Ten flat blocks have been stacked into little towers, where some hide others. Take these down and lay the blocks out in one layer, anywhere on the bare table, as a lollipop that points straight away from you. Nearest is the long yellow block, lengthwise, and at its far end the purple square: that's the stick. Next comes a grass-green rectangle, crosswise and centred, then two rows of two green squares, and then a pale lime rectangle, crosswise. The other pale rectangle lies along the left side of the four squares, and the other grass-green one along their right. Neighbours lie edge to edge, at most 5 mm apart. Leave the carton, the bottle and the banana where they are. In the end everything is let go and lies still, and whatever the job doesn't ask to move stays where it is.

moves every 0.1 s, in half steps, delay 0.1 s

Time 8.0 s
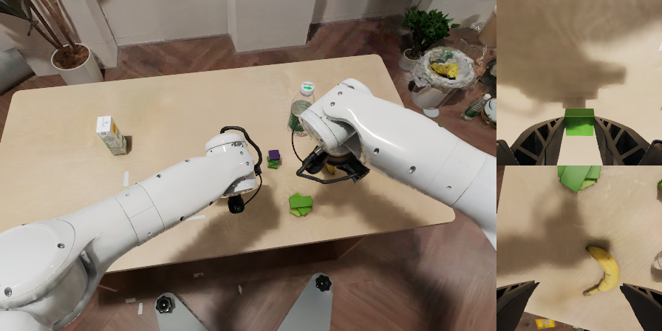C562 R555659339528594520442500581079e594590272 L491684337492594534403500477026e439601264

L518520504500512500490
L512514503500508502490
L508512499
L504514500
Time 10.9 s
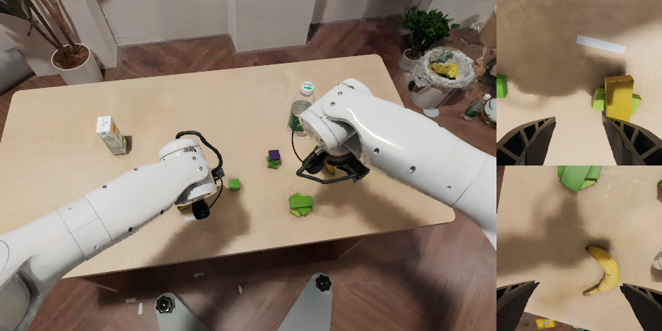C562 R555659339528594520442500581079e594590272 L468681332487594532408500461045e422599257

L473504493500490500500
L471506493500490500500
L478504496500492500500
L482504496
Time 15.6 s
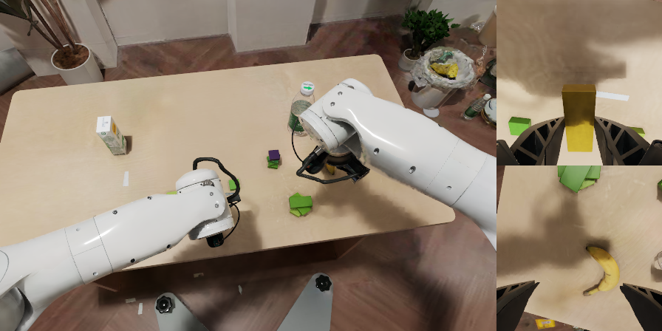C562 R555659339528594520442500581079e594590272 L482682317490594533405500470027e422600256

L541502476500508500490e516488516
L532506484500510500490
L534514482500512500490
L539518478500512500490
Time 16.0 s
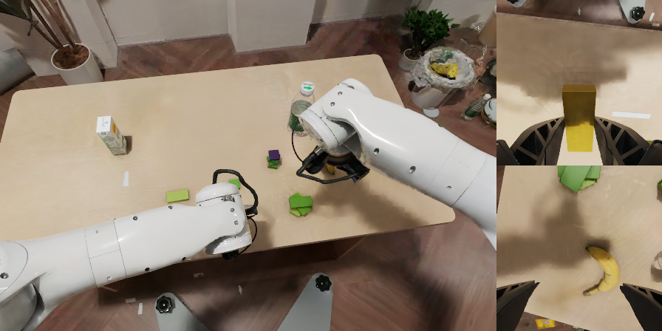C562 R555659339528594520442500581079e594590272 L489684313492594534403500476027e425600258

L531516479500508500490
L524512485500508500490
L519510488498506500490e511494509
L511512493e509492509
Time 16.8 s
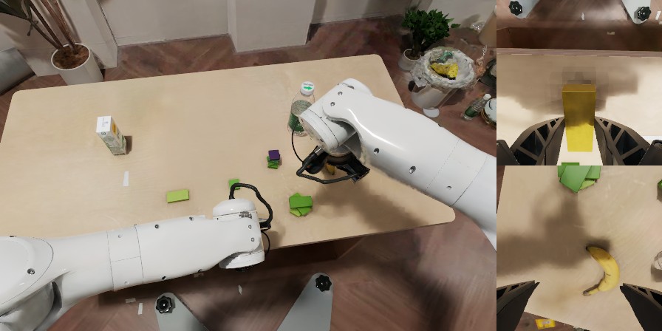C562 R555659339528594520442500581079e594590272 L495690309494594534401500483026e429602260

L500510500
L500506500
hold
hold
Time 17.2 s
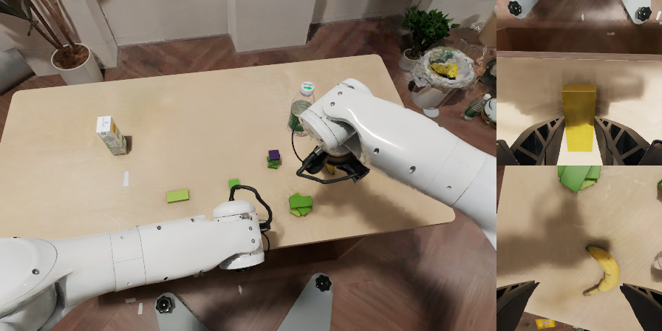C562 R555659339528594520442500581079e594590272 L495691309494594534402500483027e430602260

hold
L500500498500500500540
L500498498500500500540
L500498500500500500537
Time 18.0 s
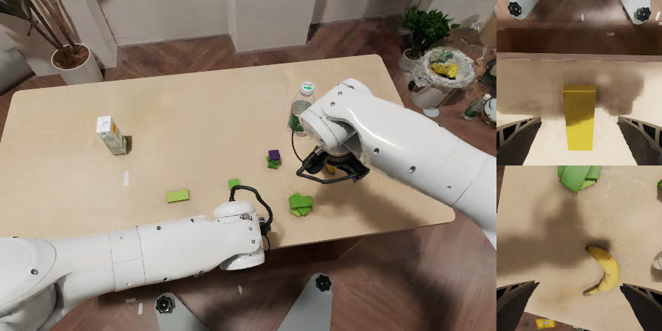C562 R555659339528594520442500581079e594590272 L495690309494594533401500483073e429602260

L452464529
L444466536
L444476534
L438486535
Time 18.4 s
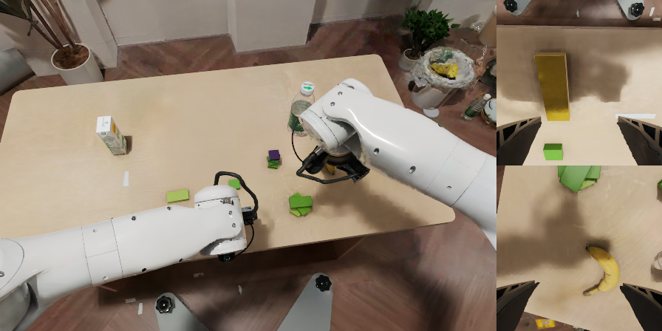C562 R555659339528594520442500581079e594590272 L487684314494594533401500483073e423597258

L431490538
L457494525
L459496526
L448500532
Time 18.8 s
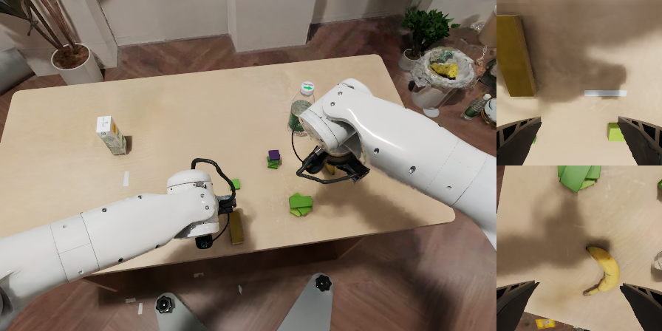C562 R555659339528594520442500581079e594590272 L476683319495594533401500484073e418594255

L433500539
L455500525
L464504518
L468508516
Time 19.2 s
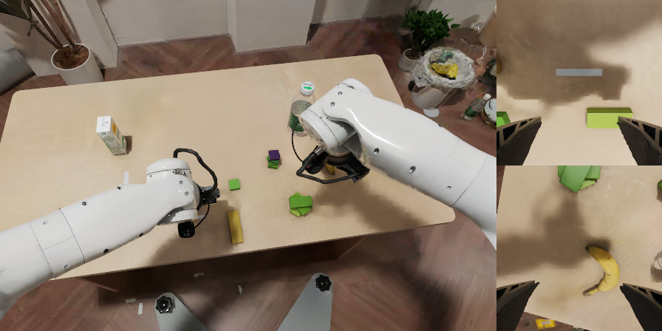C562 R555659339528594520442500581079e594590272 L467683325495594534401501484073e415593253

L466508516
L472506513
L477506509500502500500
L481506508
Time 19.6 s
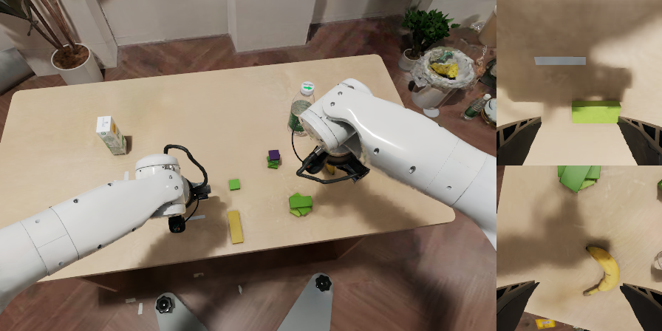C562 R555659339528594520442500581079e594590272 L462684328495594534401500484073e414593253

L483504508
L483504508
L483504506
L483504506
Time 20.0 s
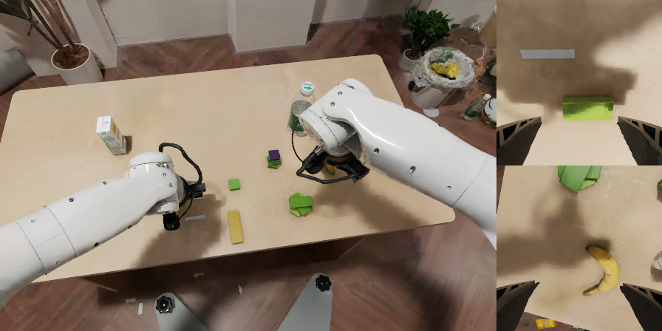C562 R555659339528594520442500581079e594590272 L459685329495594534401501484073e414593252

L490502503
L494502501
hold
hold
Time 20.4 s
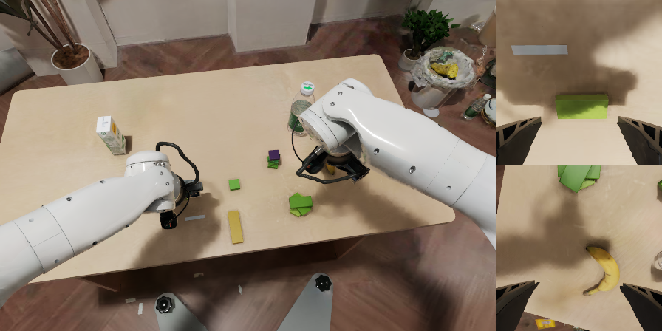C562 R555659339528594520442500581079e594590272 L458685330495594534401500484073e414593252

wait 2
L498508500
L498516500500498500500
L498518498
L502516498
L502514500
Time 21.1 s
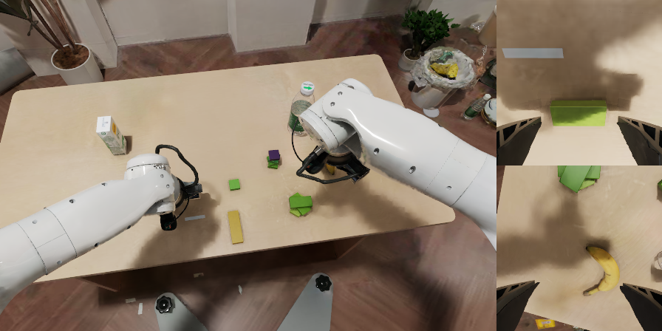C562 R555659339528594520442500581079e594590272 L457688330495594534401500483073e414594252

L502516500
L502512500
L502506500
hold
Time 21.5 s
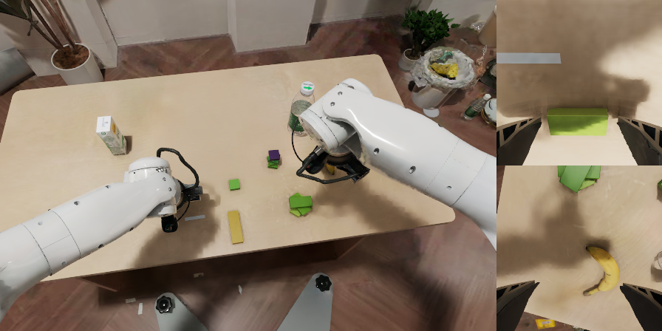C562 R555659339528594520442500581079e594590272 L457691330495594533401500483073e415595252

hold
hold
L502500500500500500474
L502500500500498500474
L500500500500498500485
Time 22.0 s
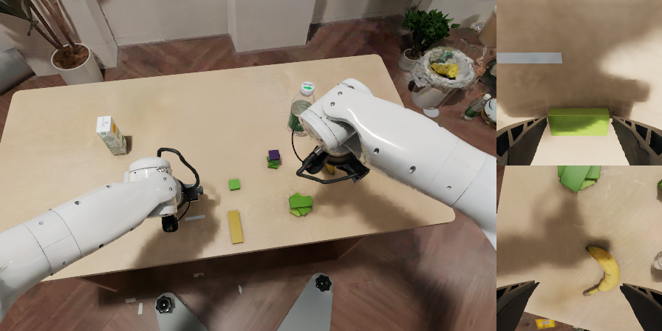C562 R555659339528594520442500581079e594590272 L457691330494594534401500483055e415596253

L500500500500500500492
L500500500500500500493
L500500500500500500493
L500492500
L500482500
L522470517
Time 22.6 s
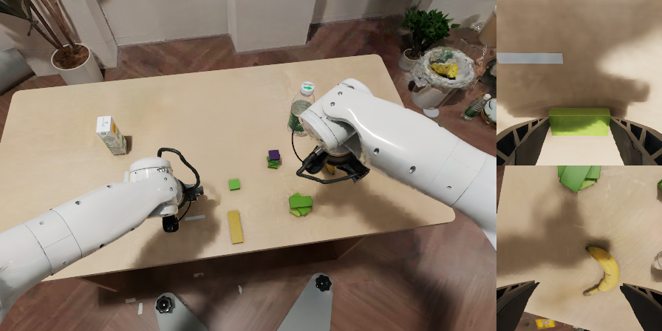C562 R555659339528594520442500581079e594590272 L457690330494594533401500483055e416595253

L542462535
L546466535
L546478537
L552488542
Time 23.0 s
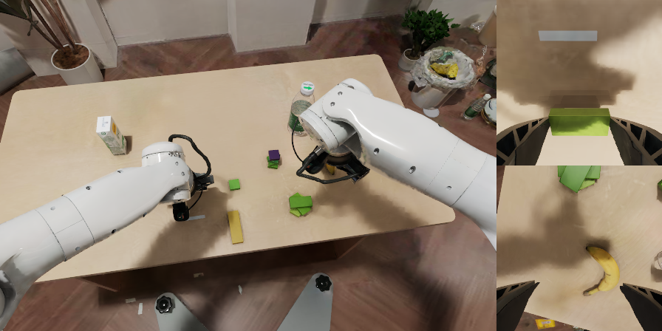C562 R555659339528594520442500581079e594590272 L465685335494594533402500483055e422594258

L556490541
L552494540
L553498544
L552500540
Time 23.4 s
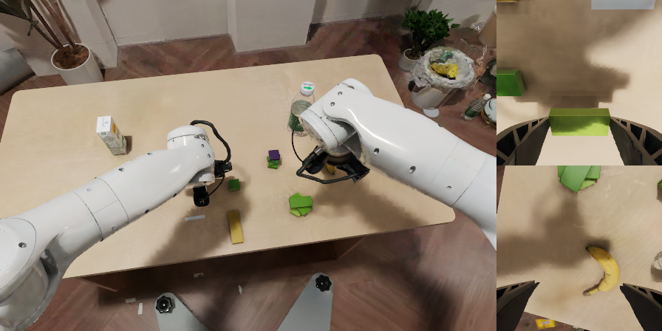C562 R555659339528594520442500581079e594590272 L477684344494594534401500483055e433596264

L545506533
L537512528
L532512524
L524510519
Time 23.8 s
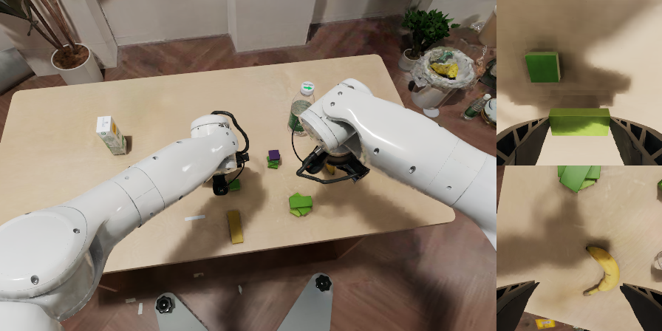C562 R555659339528594520442500581079e594590272 L485686350495594534401500483055e444597267

L520508516
L513506512
L506510505
L500514502
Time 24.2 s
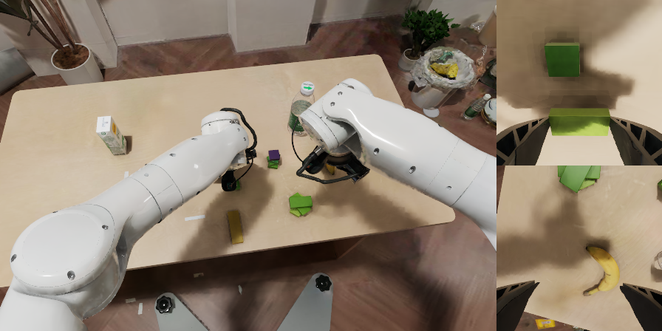C562 R555659339528594520442500581079e594590272 L488687352495594534402500483055e450599268

L500516500
L498514500
L498516500
L500510500
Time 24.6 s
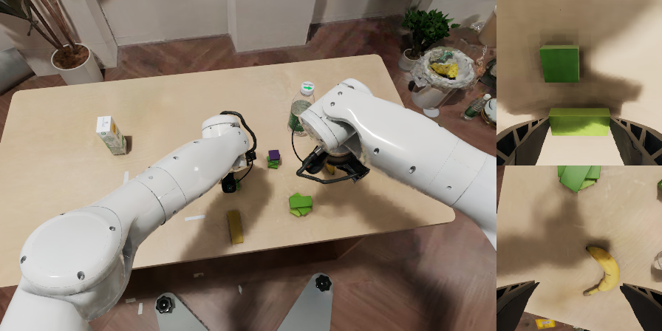C562 R555659339528594520442500581079e594590272 L488690352495594534402500483055e451600268

L500504500
hold
hold
hold
R489496505500484500465 L500500500500502500516
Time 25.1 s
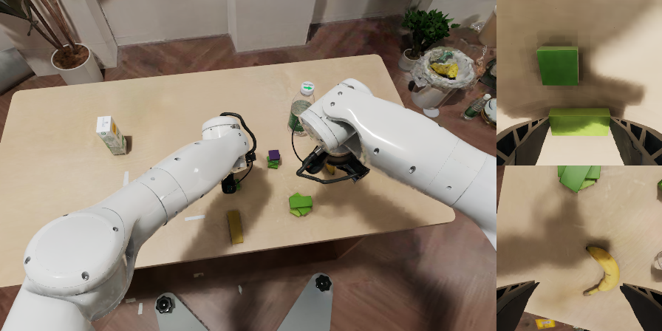C562 R555659339528594520442500581079e594590272 L488691352494594534402500483055e452600268

R481490512500468500465 L500500500500502500516
R468488516500464500478 L500500500500500500511
R460490520500466500500e489468511
R449496524500464500500e480464516 L500486500
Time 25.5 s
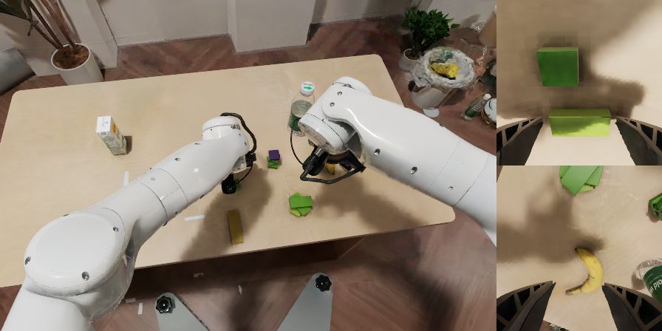C562 R550658341523594525426500568045e594589273 L488691352495594534401500483070e451600268

R452490531502464498500 L500474500
R455494527502468500500 L494450497502496500500
R459500522502474500500 L491432495502494500500
R466502518500478500500e479480512 L491430495500494498500
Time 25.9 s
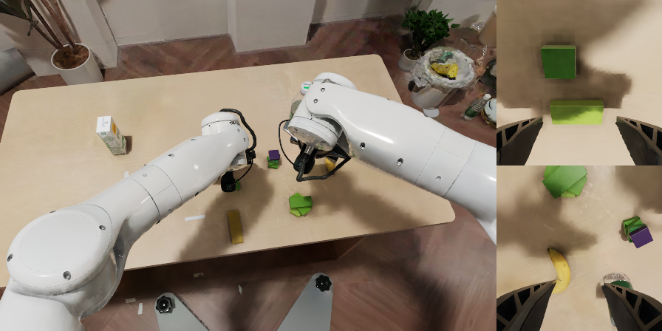C562 R540657346515594530411500546045e589584276 L487683350493594533402499481070e446597268

R462504518500476500500e476478513 L481436486500494498500
R463502524502474498500 L468440476502492500500
R465506520502476498500 L469444474502492500500
R466512518500476498500 L465454468500492498500
